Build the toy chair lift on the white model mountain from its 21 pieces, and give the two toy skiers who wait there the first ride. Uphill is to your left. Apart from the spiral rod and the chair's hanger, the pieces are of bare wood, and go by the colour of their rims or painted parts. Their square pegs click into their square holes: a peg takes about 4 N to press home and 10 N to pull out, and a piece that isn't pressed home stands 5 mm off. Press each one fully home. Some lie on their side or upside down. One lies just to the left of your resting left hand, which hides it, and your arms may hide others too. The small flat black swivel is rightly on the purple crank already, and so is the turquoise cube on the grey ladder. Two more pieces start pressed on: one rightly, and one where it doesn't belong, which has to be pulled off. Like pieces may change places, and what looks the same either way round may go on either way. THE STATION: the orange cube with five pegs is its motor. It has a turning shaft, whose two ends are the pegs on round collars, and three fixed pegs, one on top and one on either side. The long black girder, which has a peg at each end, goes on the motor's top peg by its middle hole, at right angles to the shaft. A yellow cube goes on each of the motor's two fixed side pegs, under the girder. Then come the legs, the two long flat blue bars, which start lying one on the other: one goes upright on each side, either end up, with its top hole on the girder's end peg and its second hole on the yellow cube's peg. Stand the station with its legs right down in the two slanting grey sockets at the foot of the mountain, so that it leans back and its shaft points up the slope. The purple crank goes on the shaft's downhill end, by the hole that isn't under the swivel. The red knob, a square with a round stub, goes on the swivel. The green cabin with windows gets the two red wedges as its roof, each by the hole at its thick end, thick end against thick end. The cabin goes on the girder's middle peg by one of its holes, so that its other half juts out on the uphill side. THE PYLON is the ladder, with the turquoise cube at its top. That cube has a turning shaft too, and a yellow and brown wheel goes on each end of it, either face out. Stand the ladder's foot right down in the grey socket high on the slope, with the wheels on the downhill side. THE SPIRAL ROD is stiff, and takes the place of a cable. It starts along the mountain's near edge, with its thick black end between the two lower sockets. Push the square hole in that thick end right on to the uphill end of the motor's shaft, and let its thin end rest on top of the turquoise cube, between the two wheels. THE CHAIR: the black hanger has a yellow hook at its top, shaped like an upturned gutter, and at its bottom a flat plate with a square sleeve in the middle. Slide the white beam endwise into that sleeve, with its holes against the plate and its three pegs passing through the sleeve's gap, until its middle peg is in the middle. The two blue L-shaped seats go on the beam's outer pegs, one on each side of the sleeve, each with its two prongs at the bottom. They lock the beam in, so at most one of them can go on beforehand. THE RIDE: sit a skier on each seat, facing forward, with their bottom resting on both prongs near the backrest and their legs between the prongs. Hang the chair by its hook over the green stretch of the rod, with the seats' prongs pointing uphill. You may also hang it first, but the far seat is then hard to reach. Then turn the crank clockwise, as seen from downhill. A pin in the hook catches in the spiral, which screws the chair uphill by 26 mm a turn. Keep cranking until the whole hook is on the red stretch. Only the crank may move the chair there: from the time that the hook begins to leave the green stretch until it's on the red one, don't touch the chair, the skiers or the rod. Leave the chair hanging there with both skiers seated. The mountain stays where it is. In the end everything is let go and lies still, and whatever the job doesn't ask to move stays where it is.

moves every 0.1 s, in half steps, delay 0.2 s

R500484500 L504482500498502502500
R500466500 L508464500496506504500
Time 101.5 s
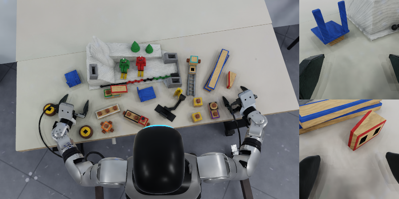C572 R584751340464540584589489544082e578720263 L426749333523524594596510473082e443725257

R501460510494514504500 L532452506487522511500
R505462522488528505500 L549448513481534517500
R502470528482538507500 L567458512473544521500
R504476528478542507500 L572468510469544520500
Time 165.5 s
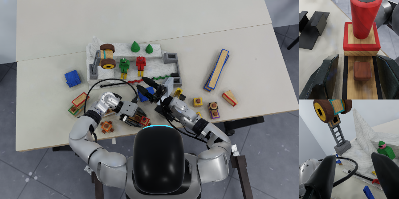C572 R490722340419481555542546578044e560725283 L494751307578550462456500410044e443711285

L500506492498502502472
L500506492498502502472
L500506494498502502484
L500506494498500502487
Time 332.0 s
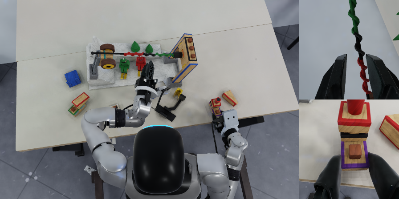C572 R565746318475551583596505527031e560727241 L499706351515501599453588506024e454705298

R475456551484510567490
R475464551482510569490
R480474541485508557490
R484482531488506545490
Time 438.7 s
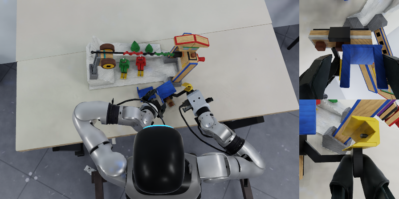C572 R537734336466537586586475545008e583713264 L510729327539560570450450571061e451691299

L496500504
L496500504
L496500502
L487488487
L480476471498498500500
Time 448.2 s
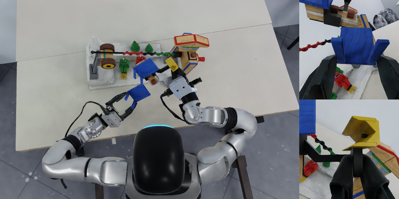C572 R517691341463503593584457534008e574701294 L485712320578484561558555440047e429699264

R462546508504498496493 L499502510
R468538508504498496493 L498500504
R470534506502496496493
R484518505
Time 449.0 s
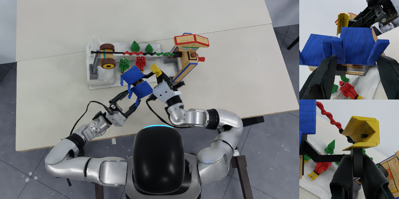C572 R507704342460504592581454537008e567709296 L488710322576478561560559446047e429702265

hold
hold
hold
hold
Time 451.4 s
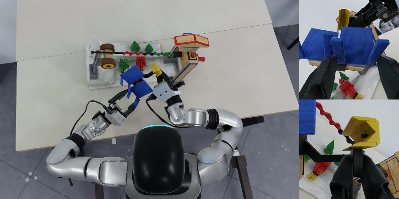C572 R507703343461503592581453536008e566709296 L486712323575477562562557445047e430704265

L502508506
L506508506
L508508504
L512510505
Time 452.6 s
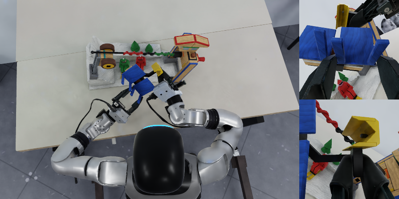C572 R508704343462503593581452534008e567709296 L489713326574477563563556446047e432708267

R496500498 L504504498
R496500498 L504504498
R496500498 L504504498
R496500498 L504502498
R496500498 L504502498
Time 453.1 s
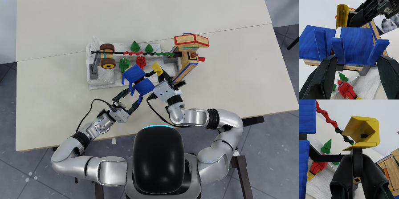C572 R508704343462503593581452534008e567709296 L489713326574476563563556447047e432708267

R496500498 L502502498
R496500498 L502502498
R496500498 L502502498
R496500498 L502502498
R496500498
R496500498
hold
R496500498
R496500498 L502502498502494506490
L504502498501486512490
L504502498503480516490
L502500500503478516490
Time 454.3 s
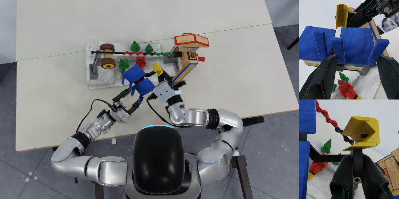C572 R508704343462503593581452534008e567709296 L490714326573477564563558448047e432708266

L500500500505478516490
L500500502503478516490
L500500502503486510490
L498500502502492504490
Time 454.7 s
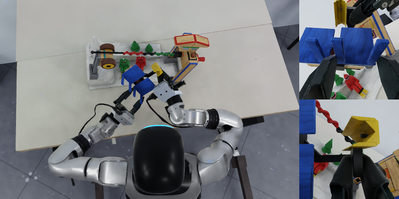C572 R508704343462503592581452535008e567709296 L490714326567482572563564457047e431705265

hold
hold
hold
hold
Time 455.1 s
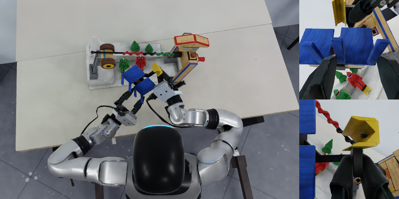C572 R508704343462503592581453535008e567709296 L490714326564484575563567460047e430705265

hold
L498508506500502498490
L497516510500506496490
L497522514498504494490
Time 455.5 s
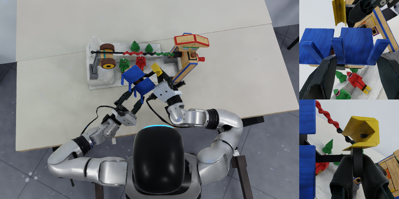C572 R508704343462503592581453535008e567709296 L490714326564483575563567460047e431706265

L499524516496498494490
L499524514496496496490
L497522514
R496496498 L493518510495502510490
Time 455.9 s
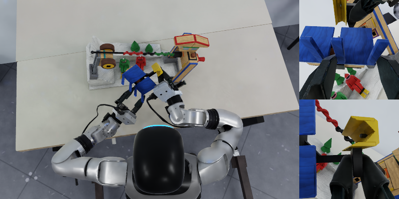C572 R509704344463503593580451534008e567709296 L491715327565479573566564459047e432709266

R494496496 L492514508495506518490
R494496496 L492512508495504514490
R494496496 L494514506496500508490
R494496496 L496506498496496502490
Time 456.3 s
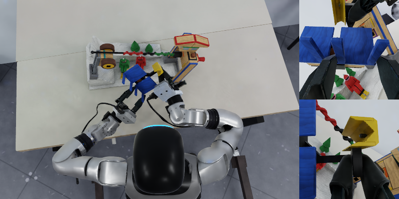C572 R509704344463503593581451533008e567709296 L491716328568480571563565458047e432709266

R492496496 L494498492498494500490
R494496496 L495492488500492502490
R496496498 L495484486
L499488490
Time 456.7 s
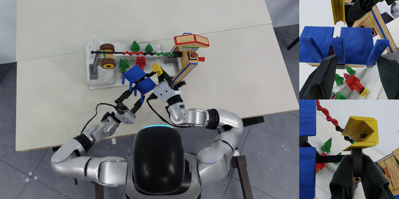C572 R508704343462503592580452535008e567709296 L490715327566481573564565459047e431708266

R504500502 L498494494
R506502504 L502498498
R506502504
R504502504
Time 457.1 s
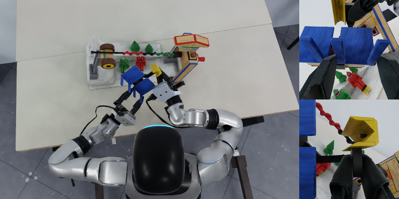C572 R507703343461502592581453536008e566709296 L490714326565482574563567460047e431706265

R504502502
R504502502
R504502502
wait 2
R502502502500502500514
R502500502500502500514
R502502502500502500511
R504502502
R504502502
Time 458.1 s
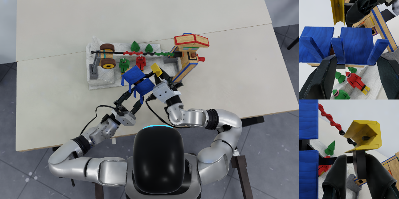C572 R507703342460503592581454536020e566709296 L490715326566483573563567459047e431706265

R504502502
R504502502
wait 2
R509500482
R514500465502500498500
R519500445 L498502500480502493490
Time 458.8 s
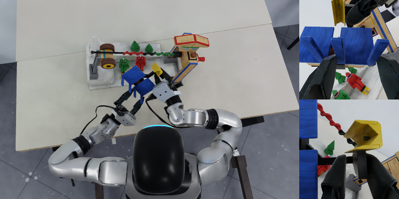C572 R507703343461502592581454535020e566709296 L490714325566483573563566459047e430705265

R523500437 L498504500461506486490
R521502443 L500502498445512473490
R517502451500494500500 L502500498444514467490
R510504468504490500500e547384517 L504496496446518459490
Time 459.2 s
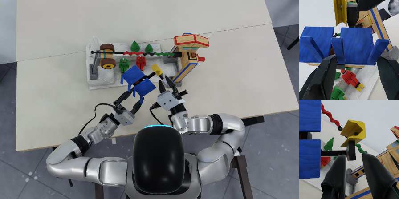C572 R511703335462501592581453534020e569708294 L490715325567490574564558450047e430703264

R513522481498486502500 L502496496448520457490
R499538484498476508500 L502494496454522453490
R498514496516472507500 L498496500458522454490
R496504504526466507500 L498494500468520454490
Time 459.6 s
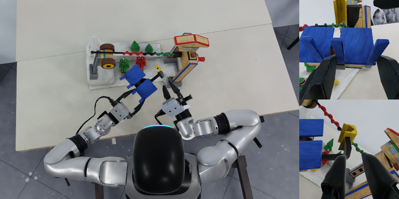C572 R514702330457497590579451536020e576695294 L491715324574498568566524429047e429701265

R496500506530462506500 L498494502474518457490
R496500508532460506500 L496496502488510471490
R496502508532458506500 L496496502495504486490
R497506510532458506500 L498496502
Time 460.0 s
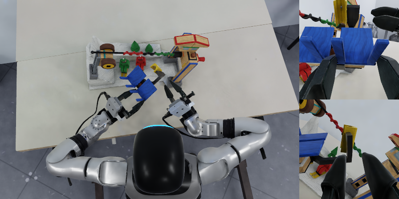C572 R514704332440481578573447543020e582695287 L491715324580490559558491419047e430703265

R499508510530460506500
R502506504518474503500
R504504500508488500500
R504500500
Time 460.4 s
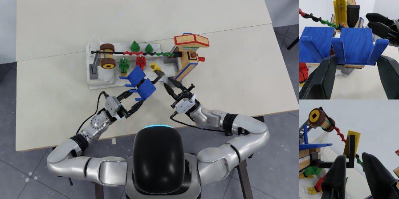C572 R513705334426467558564441549020e581697287 L491715324580488559558490419047e430704265

hold
hold
hold
hold
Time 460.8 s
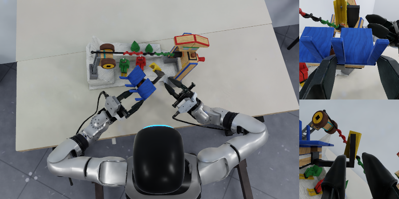C572 R514705334425467557563440549020e581698287 L491715324580488559558489419047e430704265

hold
R489496509496502504500
R481492517494502506500
R477490523494504504500
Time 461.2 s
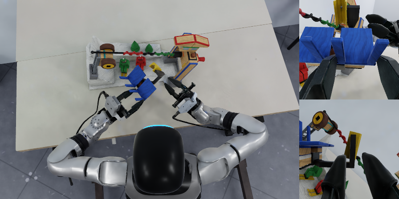C572 R513705334425467557563441550020e581698287 L491715324580488559558489419047e430704265

R481490521496502504500
R489494513
R491494512
R491492512
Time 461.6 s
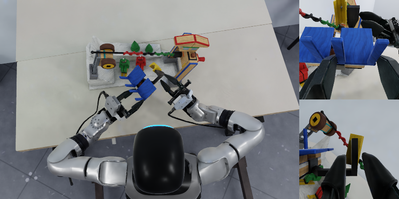C572 R510704336426466558565444551020e579699289 L491715324580488559558490419047e430704265

R487490513
R487492513
R487492513
R491492510
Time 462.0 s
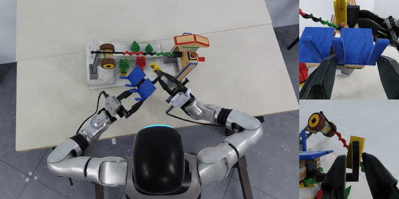C572 R508703338426466558566445551020e578700291 L491715324580488559558490419047e430704265

R496494508
R500496504
R500496504
R500494502
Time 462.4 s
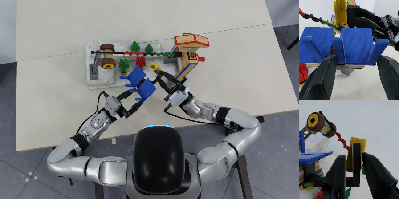C572 R507702339426467559566445551020e577700292 L491715324580488559558490419047e430704265

R500494502500502500479
R500496502500502500479
R500498500500500500491
R498498500500500500493
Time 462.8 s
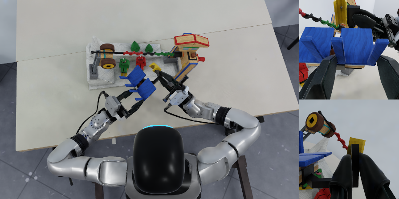C572 R507702339426467559566444551008e577700292 L491715324580488559558490419047e430704265

R498498500500500500493
R500500500500500500493
hold
hold
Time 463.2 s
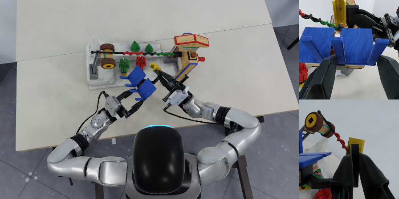C572 R507702340427467559566444550008e577700292 L491715324580488559558490419047e430704265

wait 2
L500502500500500500515
L500502500500500500515
L500502500500500500512
hold
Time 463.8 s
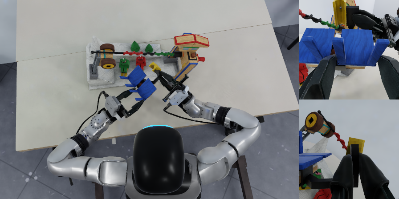C572 R507702340426467559566444551008e577700292 L491714324580487559558490419054e430704265

hold
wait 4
R500480500 L487502489
R500462500 L473504479
R506436498 L457512484498492504500
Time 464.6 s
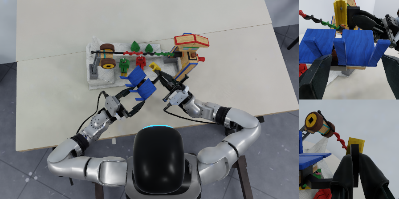C572 R507702340427467559566444551008e577699292 L490715324580488559558490419061e430704265

R514420497 L450514495496484504500
R549442487 L452528527489466509500
R577470476 L459538552485454515500
R569520478 L466550566483446519500
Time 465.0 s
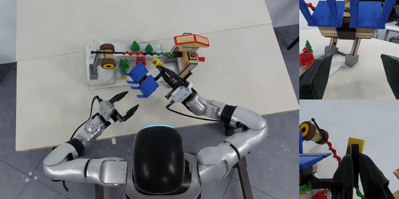C572 R510692339427467560566443550008e580693290 L484718322576492564563489423061e429701262

R543548480 L469556564479446521500
R515566489502496500493 L471560563477446521500
R508570496 L469560562477448523500
R500546500e494536500 L471562565477448523494
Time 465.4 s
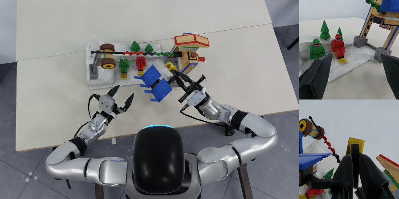C572 R520696336427467560567446551008e584691284 L477725334552506585585489449061e430704264

R500524500e498522496 L464564568477446525494
L474558571481458521500
R500494502 L480550573485470517500
L488540567491484512500e542534540
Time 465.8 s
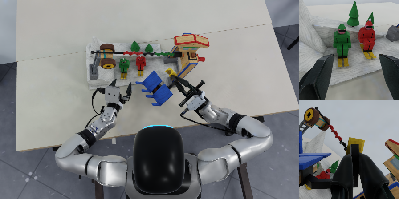C572 R521703335427468560566445551008e584696283 L473734346523521595597495478056e435711271

L493530560496492506500e538526534
L492512538
L491498522
L496494506
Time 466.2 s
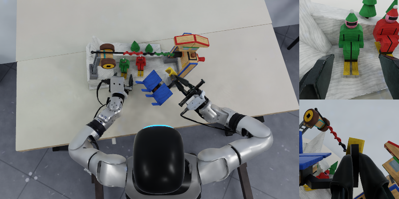C572 R521703336427467559566444551008e584696283 L472742357512528595599498488056e442717278

L502492504
L504490504
L502490504
L502492502
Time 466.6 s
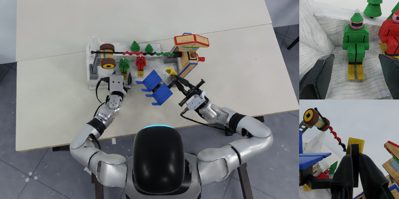C572 R521703336426468560566444551008e584696283 L471742358511528595599499489056e442717279

L502494502
L502496502
hold
hold
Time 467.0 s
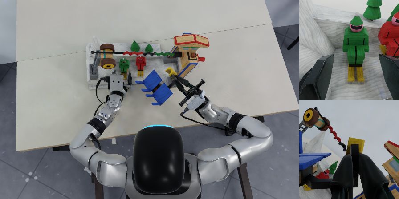C572 R521703336426468560566444551008e584696283 L471742358511527596599500488056e443717279

hold
L503504516
L504508530
L499512528
L493516524
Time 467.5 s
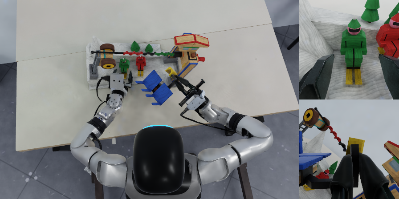C572 R521703336426468560566444551008e584696283 L473741360512526596599499488056e443717280

L497514522
L501510522
L497510518
L497508512
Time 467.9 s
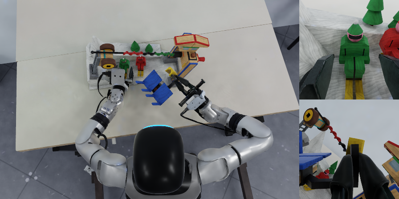C572 R521703336426468560566444551008e584696283 L473742365512526596599499488056e447718283

L499508512
L499508514
L499508516
L499508512
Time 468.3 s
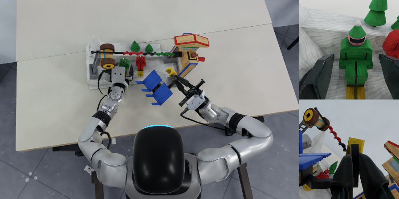C572 R521703336426468560566444551008e584696283 L473743367512527596599499488056e449718285

L500506506
L500504502
hold
hold
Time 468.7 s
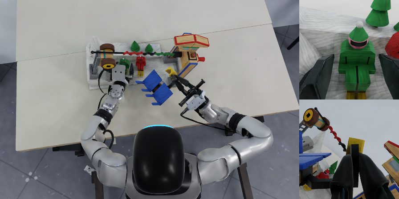C572 R521703336426468560566444551008e584696283 L473744369511527596599499488056e451718287

L500502500500500500471
L500502500500500500471
L500500500500500500483
L500500500500500500487
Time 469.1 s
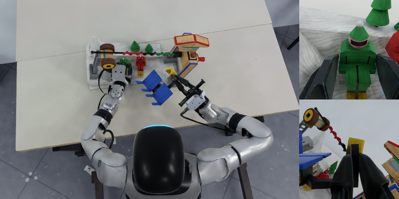C572 R521703336426468560566444551008e584696283 L473744369511527596599500488043e451718287

L500500500500500500487
L500500500500500500487
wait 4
L499484490
L497470478
L502462456
L507464440
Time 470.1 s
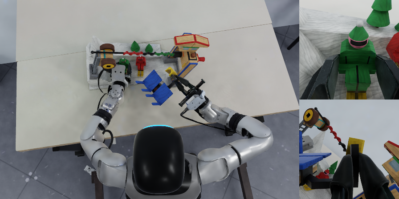C572 R521703336426468560566444551008e584696283 L472743368511526596599501488042e449718286

L510474432
L514482435
L510488458
L505488482
